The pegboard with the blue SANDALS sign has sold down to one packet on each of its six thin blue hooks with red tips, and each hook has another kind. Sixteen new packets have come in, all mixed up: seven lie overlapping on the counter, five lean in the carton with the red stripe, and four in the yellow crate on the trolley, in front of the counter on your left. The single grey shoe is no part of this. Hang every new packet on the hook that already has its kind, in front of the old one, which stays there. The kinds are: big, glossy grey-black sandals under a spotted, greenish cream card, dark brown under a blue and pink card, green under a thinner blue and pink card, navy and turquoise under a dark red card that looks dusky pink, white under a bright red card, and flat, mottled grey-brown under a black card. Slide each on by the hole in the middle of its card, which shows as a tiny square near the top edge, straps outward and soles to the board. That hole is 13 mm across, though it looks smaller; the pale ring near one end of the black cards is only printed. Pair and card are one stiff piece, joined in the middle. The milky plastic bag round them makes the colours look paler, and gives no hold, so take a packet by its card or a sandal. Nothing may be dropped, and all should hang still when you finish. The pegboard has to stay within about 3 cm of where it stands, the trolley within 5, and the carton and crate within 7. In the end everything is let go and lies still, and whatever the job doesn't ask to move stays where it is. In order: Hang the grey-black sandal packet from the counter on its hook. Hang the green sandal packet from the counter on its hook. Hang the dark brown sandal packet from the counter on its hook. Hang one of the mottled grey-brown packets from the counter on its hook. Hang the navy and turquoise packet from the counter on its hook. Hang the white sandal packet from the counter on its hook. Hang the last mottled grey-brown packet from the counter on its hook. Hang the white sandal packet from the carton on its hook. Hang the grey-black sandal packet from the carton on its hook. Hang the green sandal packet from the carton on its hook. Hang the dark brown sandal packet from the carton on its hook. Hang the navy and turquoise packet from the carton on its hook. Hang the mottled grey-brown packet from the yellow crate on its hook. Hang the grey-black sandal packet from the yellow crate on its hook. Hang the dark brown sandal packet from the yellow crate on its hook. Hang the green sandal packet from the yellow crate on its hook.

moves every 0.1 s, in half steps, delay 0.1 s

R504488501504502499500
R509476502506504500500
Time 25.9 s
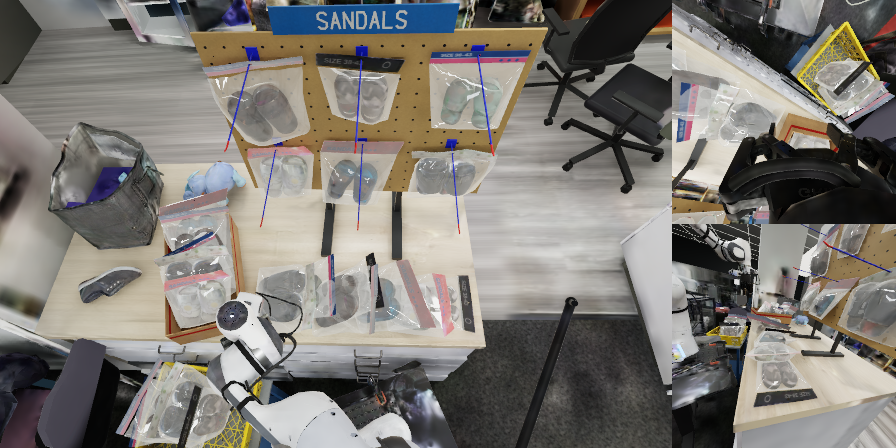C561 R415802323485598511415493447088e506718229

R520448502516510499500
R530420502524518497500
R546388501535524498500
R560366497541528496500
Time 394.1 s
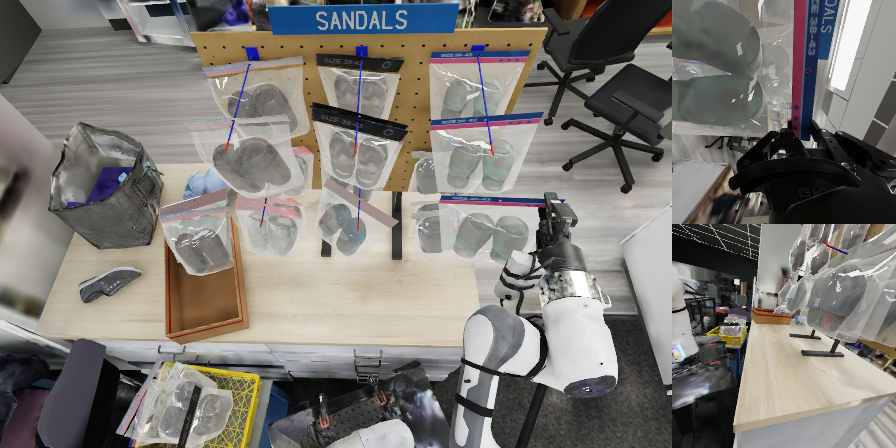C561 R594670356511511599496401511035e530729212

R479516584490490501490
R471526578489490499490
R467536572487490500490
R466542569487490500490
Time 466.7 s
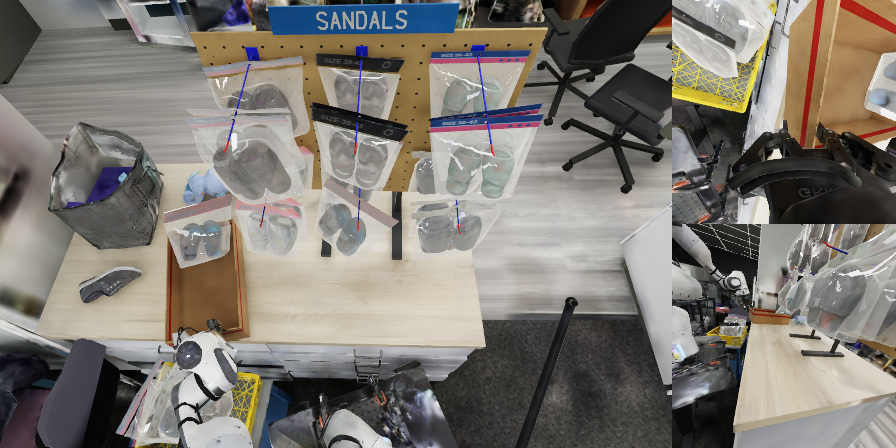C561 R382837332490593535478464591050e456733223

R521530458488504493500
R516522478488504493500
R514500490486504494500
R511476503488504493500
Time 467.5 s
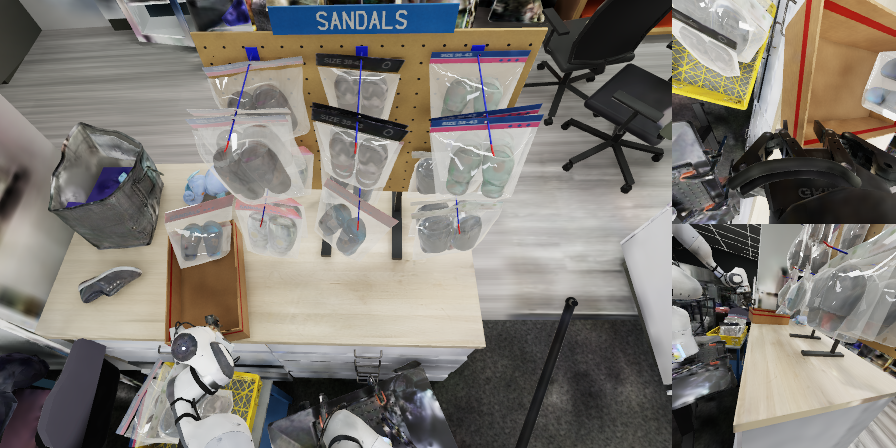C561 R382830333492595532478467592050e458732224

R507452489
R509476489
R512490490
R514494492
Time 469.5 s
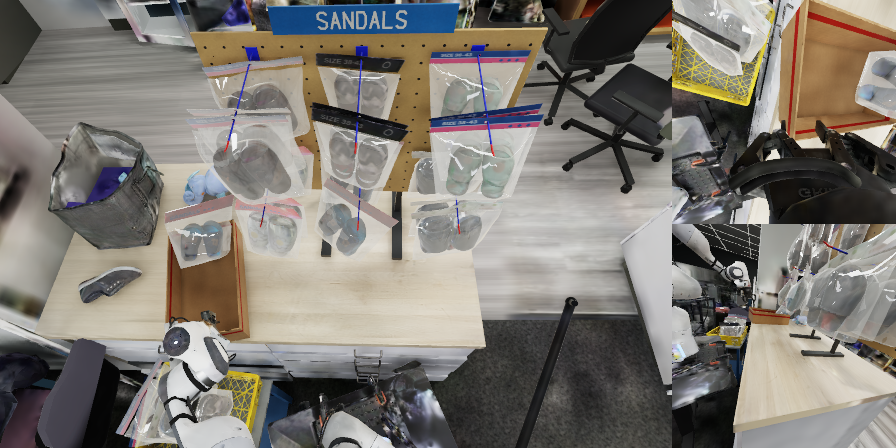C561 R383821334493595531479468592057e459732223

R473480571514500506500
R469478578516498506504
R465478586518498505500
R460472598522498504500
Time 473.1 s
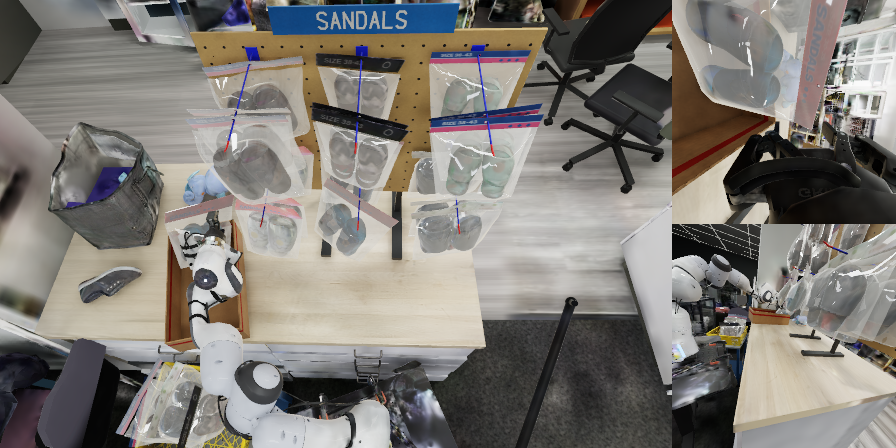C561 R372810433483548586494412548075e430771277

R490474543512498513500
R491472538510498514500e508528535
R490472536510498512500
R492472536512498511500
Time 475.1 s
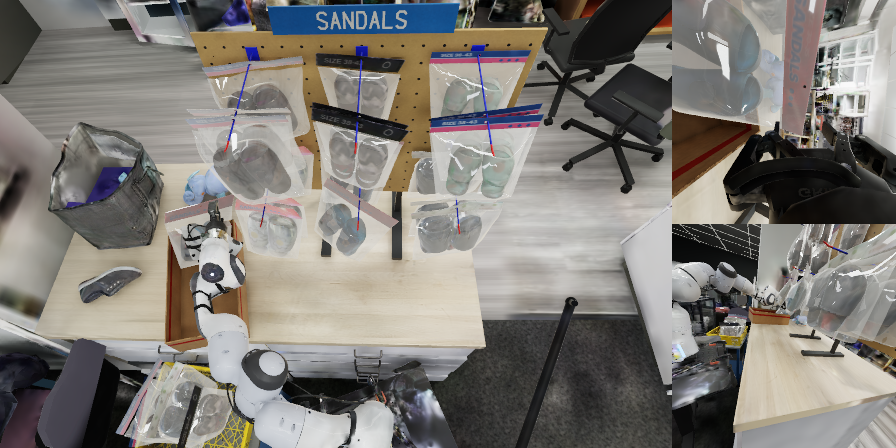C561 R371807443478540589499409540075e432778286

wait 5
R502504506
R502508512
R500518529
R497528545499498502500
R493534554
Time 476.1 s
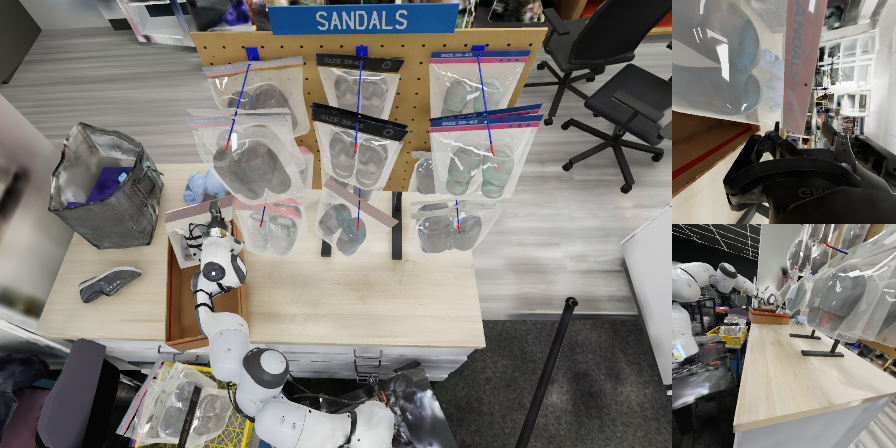C561 R372808444478540589500409541075e433779287

R489538555
R486536550
R481530535
R477528528
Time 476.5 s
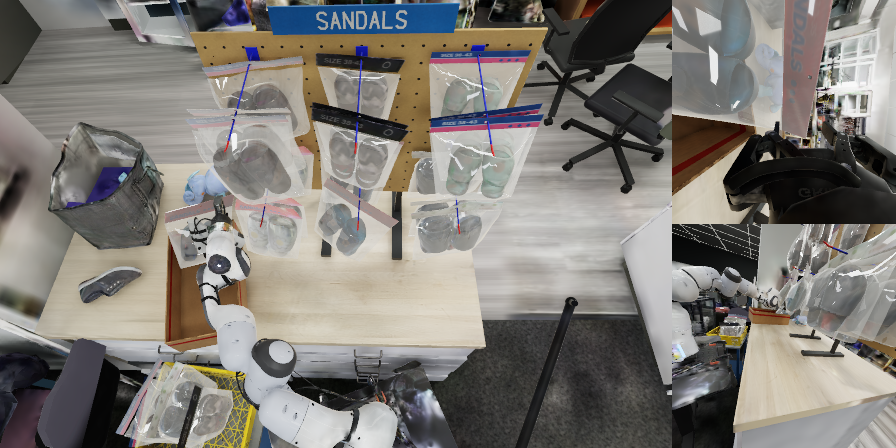C561 R373811451477540589500409541075e436784294

R478524523
R479520521
R484520522
R487520519
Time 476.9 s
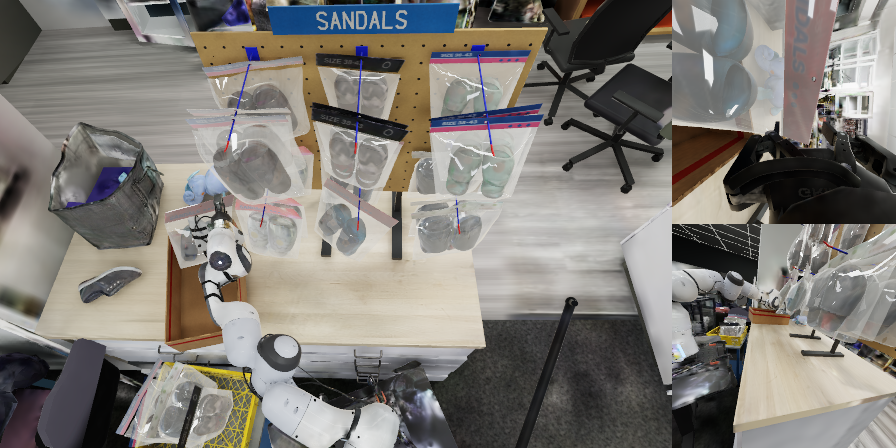C561 R371813454476540588500409541075e439789299

R489520518
R489522518
R489520514501504498460
R490518509501504498460
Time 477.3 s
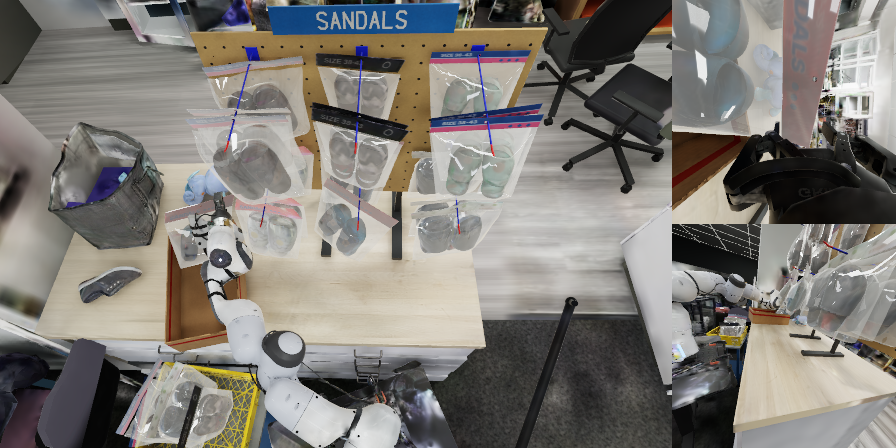C561 R370813457476540588501409541071e442792302

R491518505501502498460
R492516500499502498460
R494514502499504498460
R494514502499504498460
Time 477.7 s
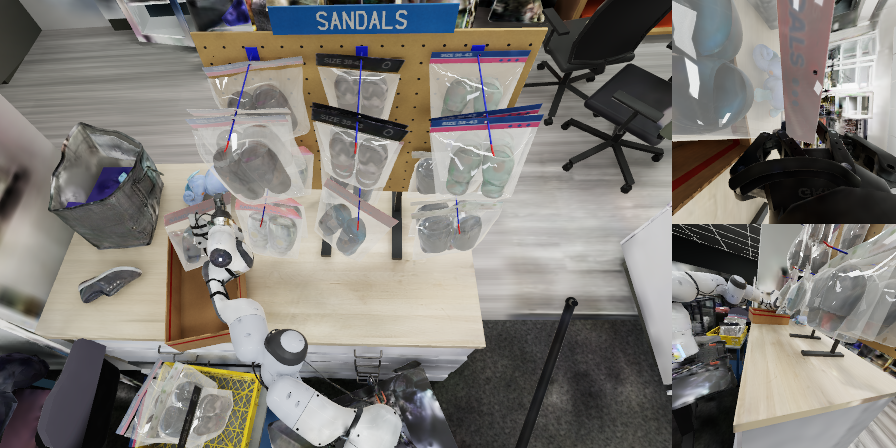C561 R370814457475540588500409541055e443794304

R496514501499504498460
R496512501
R498512501
R498510499
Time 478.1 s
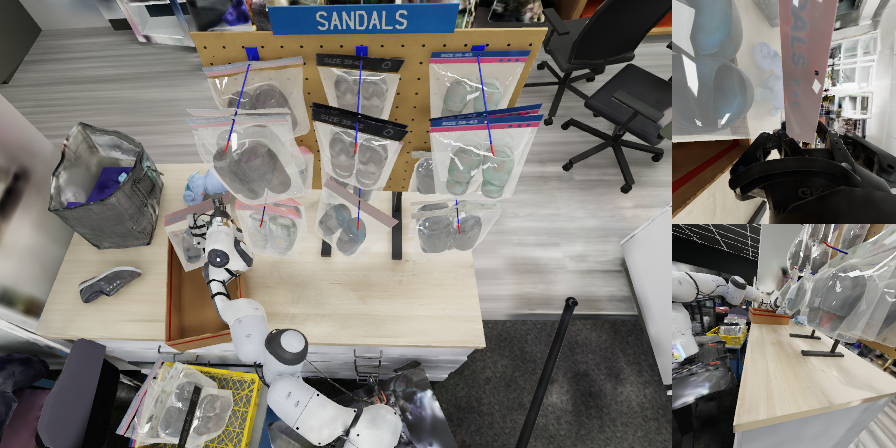C561 R369814458477540589499409541055e444795305

R499508498
R499508496
R497506497
R497504497
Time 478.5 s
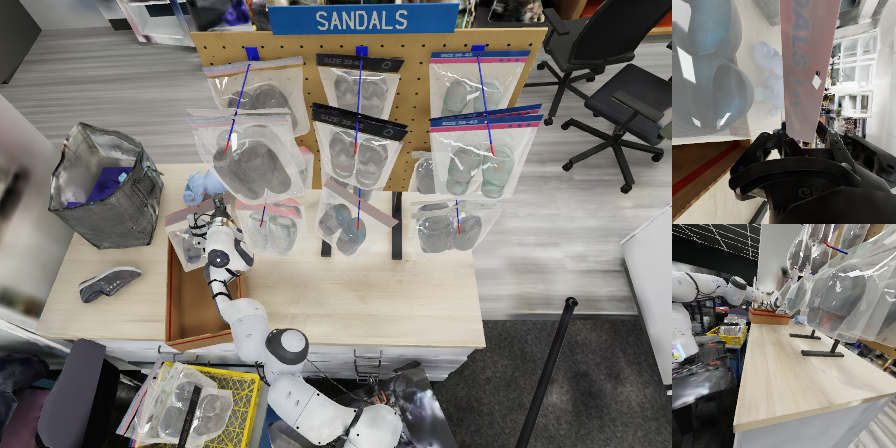C561 R370815458478540589500409541055e445796305

R496504495
R496504495
R496504495
R496502495
R496502495
R497502497
R497502497
R497502497
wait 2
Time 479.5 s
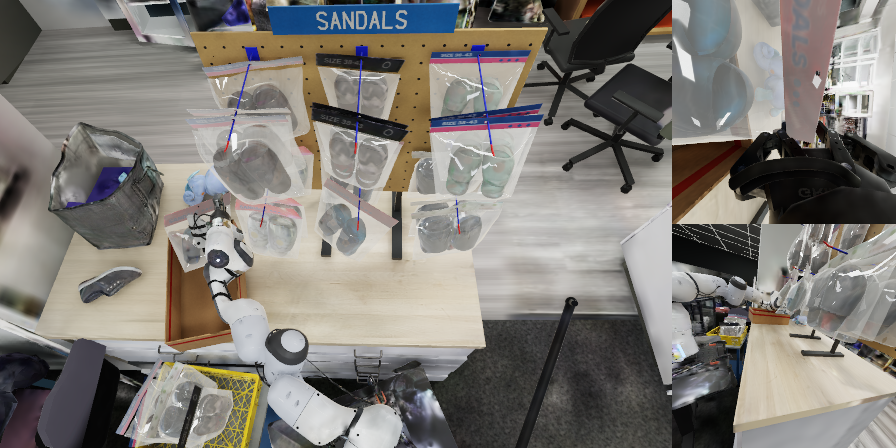C561 R369815458477540589500409541055e444796305

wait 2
R501494498
R501488498
R502464493
R503440491
R506402484
R509370483
R521336485
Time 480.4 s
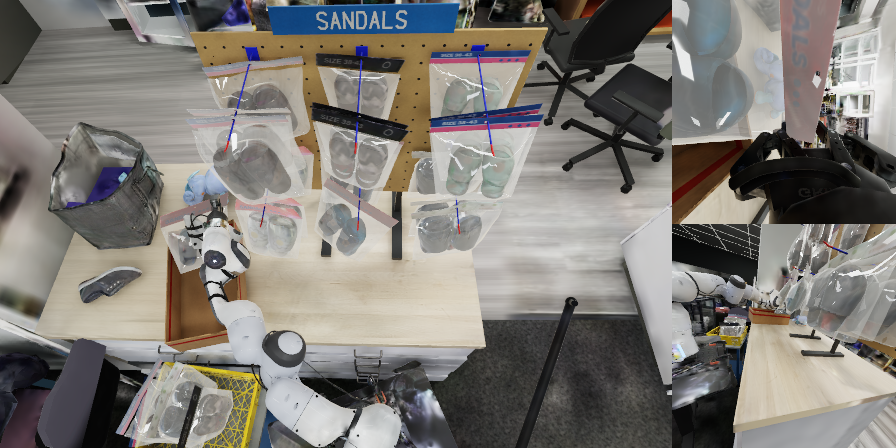C561 R367812455477540588501409542055e442793303

R529362493
R536356493
R537356491
R536346487
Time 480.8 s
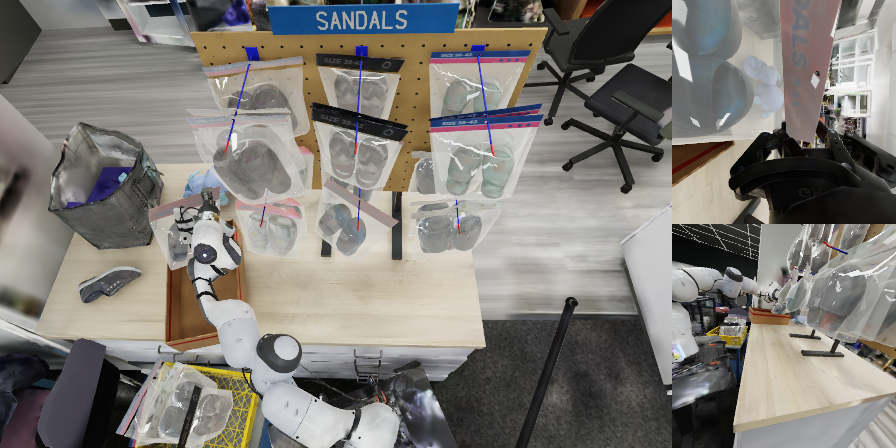C561 R366795452477541588502410543055e440783298

R533350478507502494490
R534358469508504491490
R534386454511506488490
R534412440514508485490
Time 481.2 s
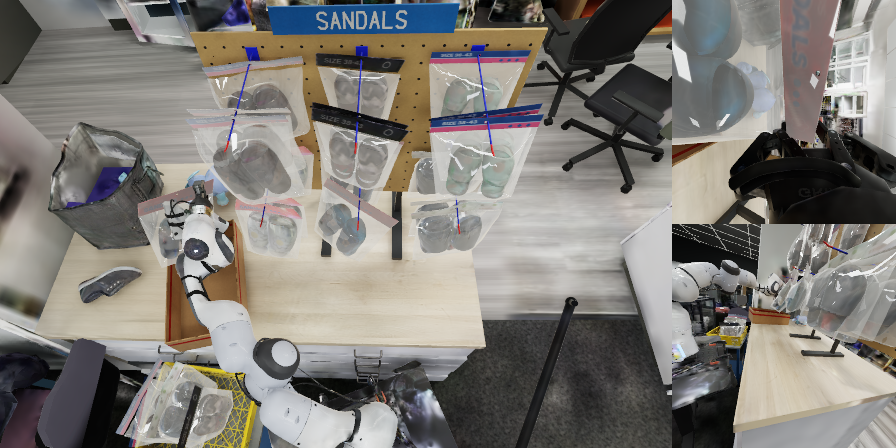C561 R365779447476541588502409542055e438774293

R537430428516510485490
R540438419518512484490
R545442441516510489490
R553440440514512492490
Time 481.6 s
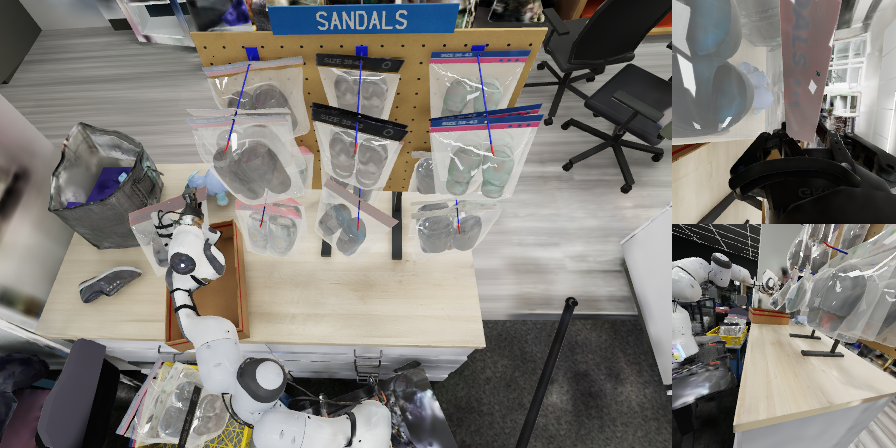C561 R363775435480539590497408539055e432769279

R561434440515514493490
R562432450515512493490
R563430439513512496490
R565430432511512497490e490476403
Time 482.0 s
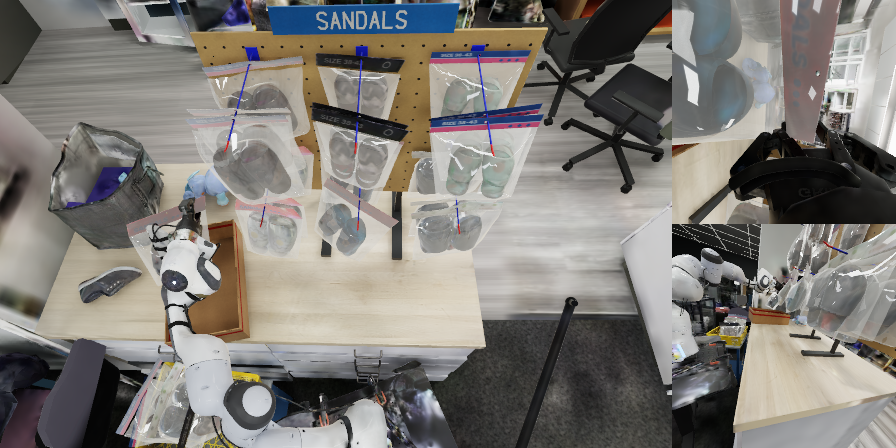C561 R365773424486538591495407537055e428766266

R566432436510512499490e494478410
R572432433506512500490
R577436431505514503490
R580440434501514504490
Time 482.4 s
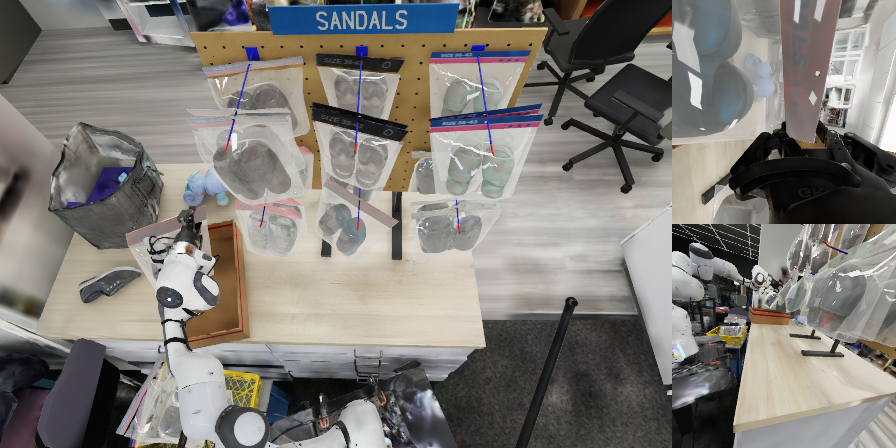C561 R370769413490537593495407536055e427764252

R587444434499512504490
R593446434497512505490
R597450433495512506490
R580454455497510505490
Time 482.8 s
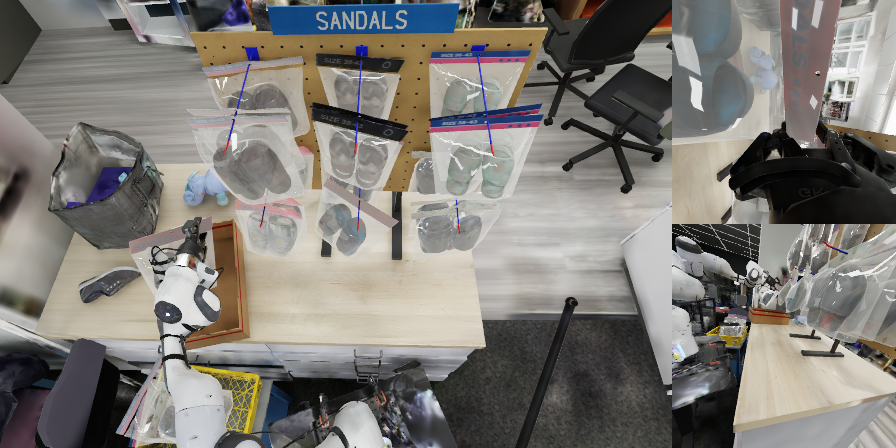C561 R378767402495539592497408539055e428761239

R582458459495508506490
R589460463495508506490
R601460459493508506490
R584460468495506504490
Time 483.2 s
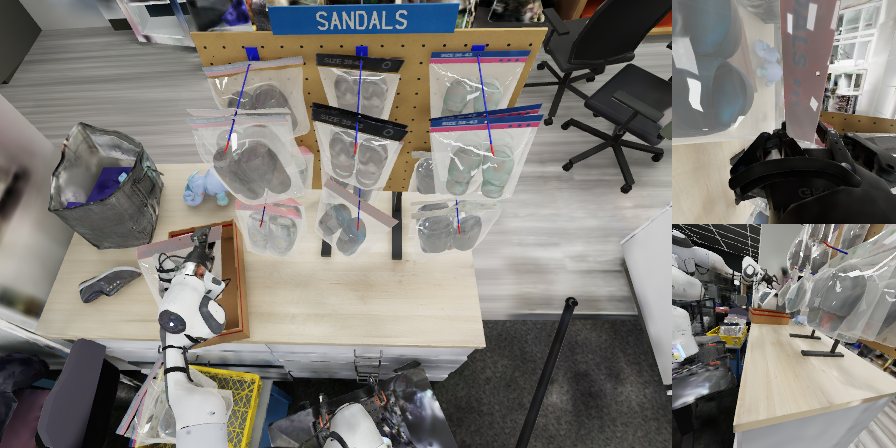C561 R387767394498543590501410543055e431758230

R586464468495504504490
R591470470495502504490
R604472471494504502490
R588470480
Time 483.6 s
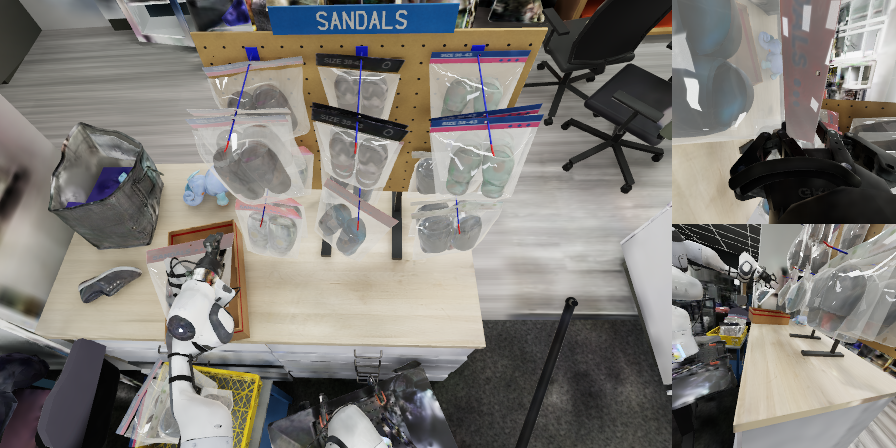C561 R397767387500547588505412547055e435755223

R590472481497502503490
R595474484497500503490
R606476483497500505490
R589472490
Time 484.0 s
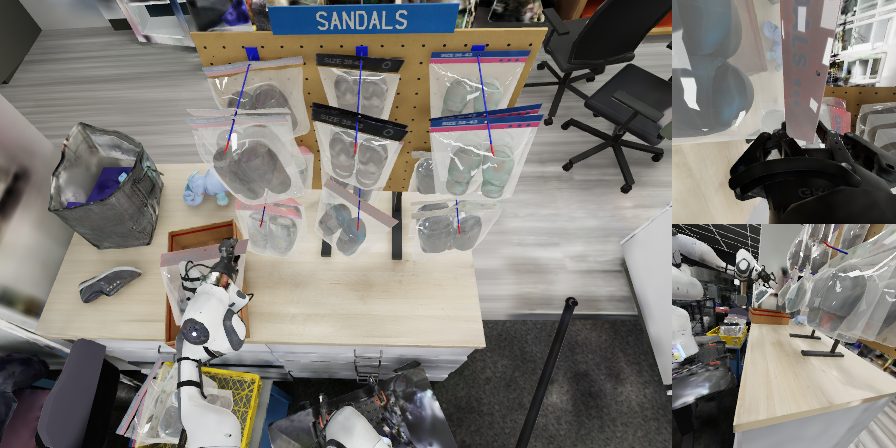C561 R408769383502551586507414550055e440752217

R590470494501500504490
R595470497504500505490
R606468498506500505490
R590466500506498505490
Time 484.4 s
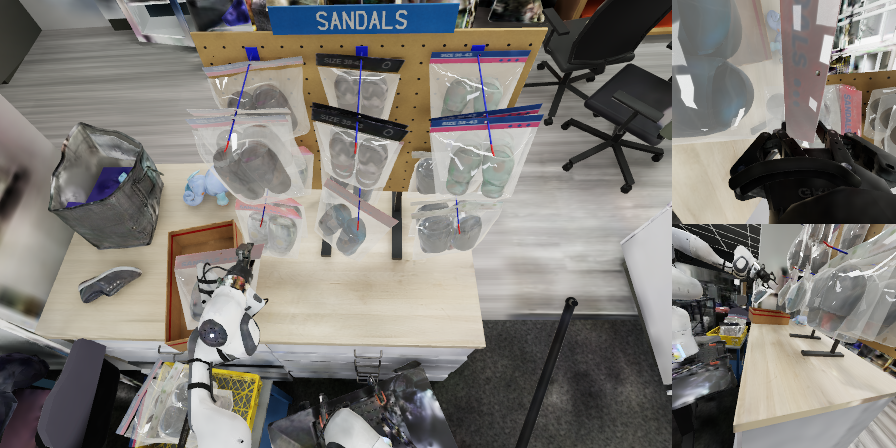C561 R420771380503554584509416553055e444749214

R592464502507498504490
R595462503510500505490
R605460502512500505490
R589460505512500505490
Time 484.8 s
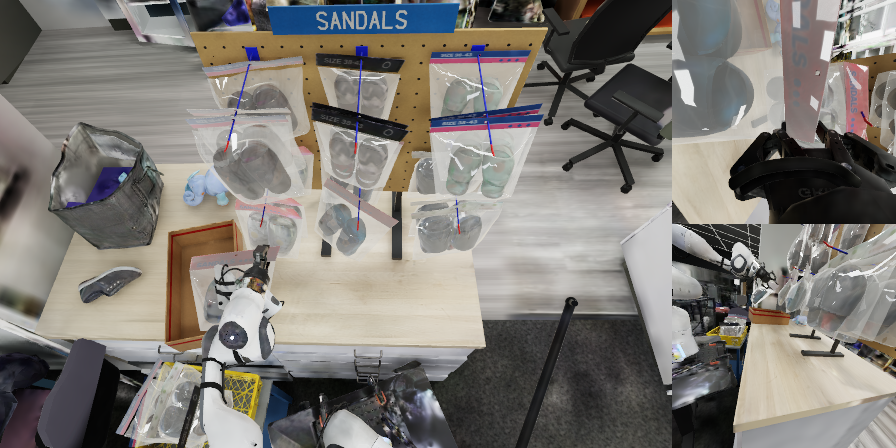C561 R432772379503554584511416553055e449745211

R592458502512500505490
R597454502512502505490
R609452501514504504490
R591454504513502502490
